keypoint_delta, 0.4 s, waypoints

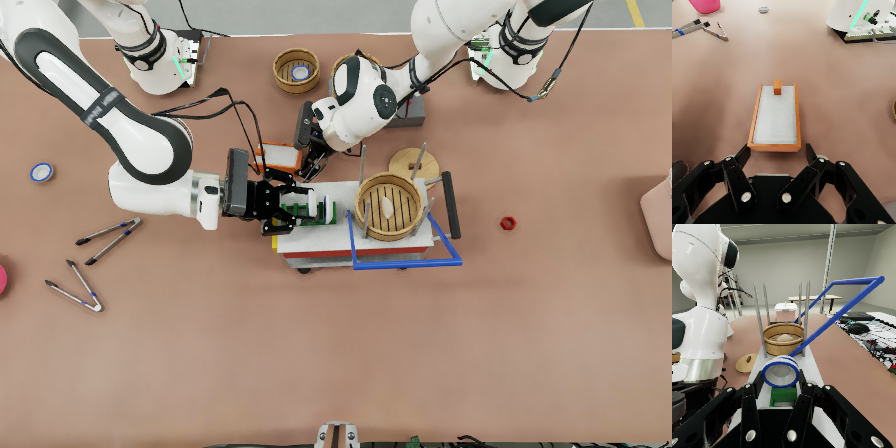R -69 698 303, 93 35 4, 4 1 -100, 60. L -122 907 532, -61 79 8, 12 0 99, 89. Camera 933, -2 94 35, 100 2 0

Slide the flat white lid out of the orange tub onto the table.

R502520496504496460500495540 L492511497498499505497498496
